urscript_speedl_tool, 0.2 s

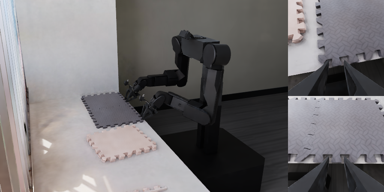R -123 785 2078, -66 71 -25, -35 0 94, 39. L -7 785 1770, -65 75 -13, -18 0 98, 39. Base. Camera 801, 0 34 94, 100 0 0

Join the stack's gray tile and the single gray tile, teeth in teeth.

speedl(in_tool([-0.005, -0.005, -0.010, -0.01, -0.07, 0.01]), a=5) # right
rq_move(147) # right
speedl(in_tool([-0.003, -0.011, -0.007, 0.05, -0.05, 0.01]), a=5) # left
rq_move(148) # left
set_base([0.000, 0.000, 0.00])
